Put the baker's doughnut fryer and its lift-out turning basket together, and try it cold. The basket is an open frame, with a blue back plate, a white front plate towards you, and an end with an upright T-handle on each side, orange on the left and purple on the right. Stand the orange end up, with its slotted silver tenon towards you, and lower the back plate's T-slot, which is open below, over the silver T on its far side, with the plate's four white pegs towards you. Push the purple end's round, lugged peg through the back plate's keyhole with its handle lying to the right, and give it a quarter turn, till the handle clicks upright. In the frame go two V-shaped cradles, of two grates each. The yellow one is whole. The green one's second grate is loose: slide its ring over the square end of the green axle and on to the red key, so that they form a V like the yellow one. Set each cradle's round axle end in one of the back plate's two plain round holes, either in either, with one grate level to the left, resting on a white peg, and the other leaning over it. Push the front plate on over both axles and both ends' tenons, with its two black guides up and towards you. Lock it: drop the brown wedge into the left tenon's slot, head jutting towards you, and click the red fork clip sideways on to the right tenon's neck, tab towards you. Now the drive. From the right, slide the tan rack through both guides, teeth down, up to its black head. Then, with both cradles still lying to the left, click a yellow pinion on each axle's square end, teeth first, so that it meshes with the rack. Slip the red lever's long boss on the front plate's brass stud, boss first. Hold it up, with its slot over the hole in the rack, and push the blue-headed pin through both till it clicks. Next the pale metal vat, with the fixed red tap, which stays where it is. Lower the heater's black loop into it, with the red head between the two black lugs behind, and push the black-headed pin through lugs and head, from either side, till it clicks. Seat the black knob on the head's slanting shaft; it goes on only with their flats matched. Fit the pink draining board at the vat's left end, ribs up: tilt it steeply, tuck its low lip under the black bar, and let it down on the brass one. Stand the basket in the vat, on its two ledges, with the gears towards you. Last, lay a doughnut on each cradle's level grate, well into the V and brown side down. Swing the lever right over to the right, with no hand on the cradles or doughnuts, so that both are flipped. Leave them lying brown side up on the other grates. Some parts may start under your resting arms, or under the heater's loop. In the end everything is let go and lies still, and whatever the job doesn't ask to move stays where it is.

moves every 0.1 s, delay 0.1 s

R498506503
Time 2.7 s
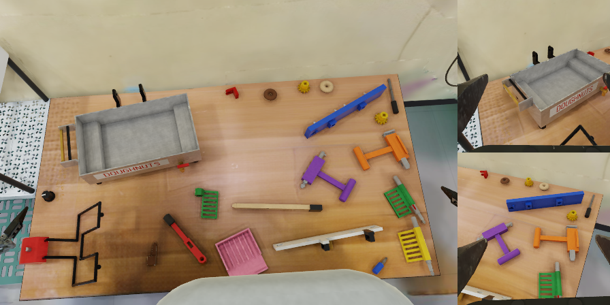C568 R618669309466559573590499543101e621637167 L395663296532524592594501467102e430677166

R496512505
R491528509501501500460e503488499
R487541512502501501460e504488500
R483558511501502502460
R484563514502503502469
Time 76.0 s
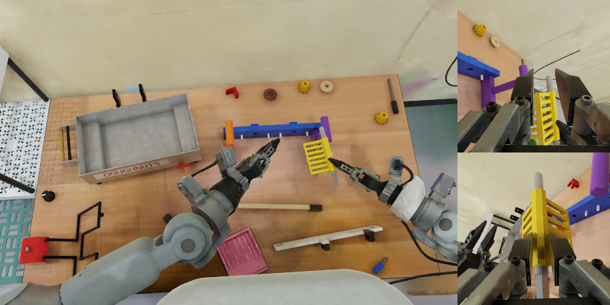C568 R561697329425517564541587526016e649616233 L529686335562515577542411483020e402683235

R472496507495518527490
R471500509495513526490
R469498512496510525490e483539548
R474496512498506518490e489534523
R482497510499503511490
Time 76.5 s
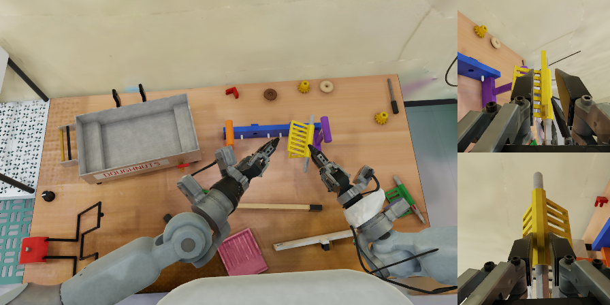C568 R548694336444494582504599510016e643625262 L529686336562515577543411483020e402683235

R491497507500501505490
R495498502
hold
R499498501
R499498501
R498498501
R499498501
R499498501
R499498501
R499498501
R499498501
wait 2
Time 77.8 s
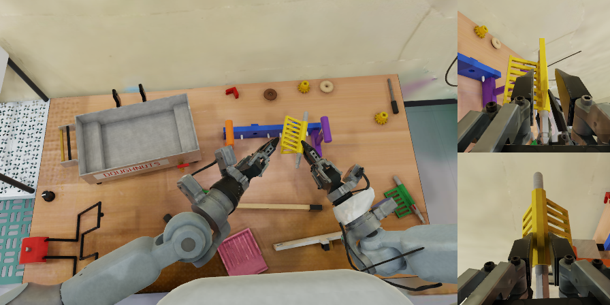C568 R545693337445491583498600509016e641630264 L529686336562515577543411483020e403683236

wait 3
L503500503
L506501507
L512503513
L515505517
L514505516
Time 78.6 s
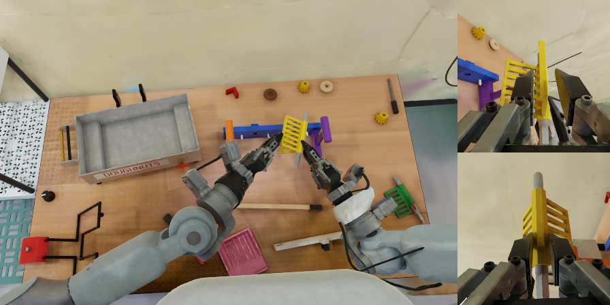C568 R545693338445491583498600509016e641630264 L532686340562515577543411483020e406685238

L512505513
L510505510
L508504508
L505503505e508505500
L503503502e506504498
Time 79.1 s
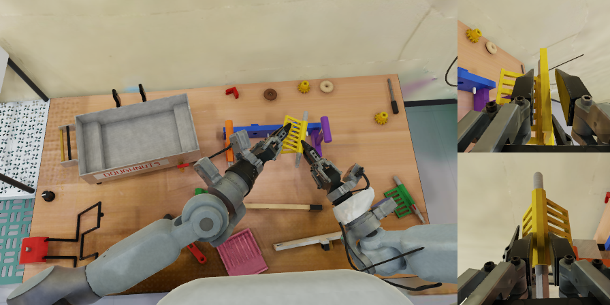C568 R545693338445491583498600509016e641630264 L537687346562515577543411483020e412688244

L500502501500499500479
L500502500500500500479
L501501499500500500489
L501501498500500500493
L501501498500500500493
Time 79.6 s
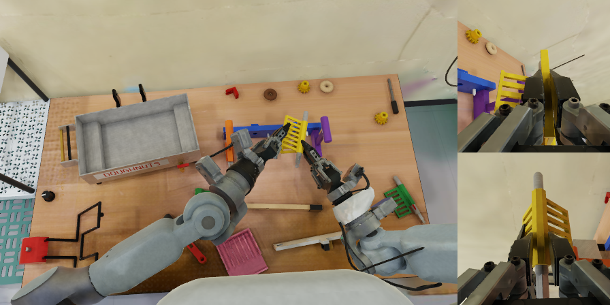C568 R545693338445491583498600509016e641630264 L537688347562515577543412483007e414689243

L501501498500500500493
L501501498
L501501498
L501501498
L501501498
L501501498
L501501498
L501501499
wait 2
R500500500500500500514
R500500500500500500514
R500500500500500500512
